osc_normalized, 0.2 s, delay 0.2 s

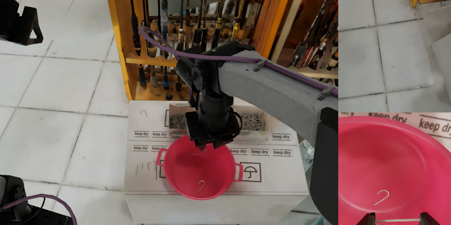R 255 -46 104, -5 -3 -100, 41 -91 1, 27. L 275 362 312, 48 2 -88, 2 -100 -2, 90. Camera -73 -47 676, 56 16 -82, 27 -96 0

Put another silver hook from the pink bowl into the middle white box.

[0.222, 0.017, -0.106, 0.019, -0.104, -0.076, 0.55, 0.000, 0.000, 0.000, 0.000, 0.000, 0.000, -1.00]
